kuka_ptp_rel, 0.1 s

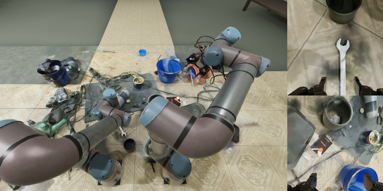R joints 50 -94 87 -89 -67 4, 523 -335 416, 33 22 -92, 60 70 39, 87. L joints 65 -100 139 -126 -95 -53, 332 174 73, -9 -5 -99, -49 87 -1, 54. Camera -124 -8 948, 63 -1 -77, -1 -100 0

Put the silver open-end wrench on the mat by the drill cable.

L: PTP_REL {A1 0.13, A2 0.06, A3 -0.08, A4 -0.03, A5 -0.04, A6 0.12}
L: GRIP(53.6)
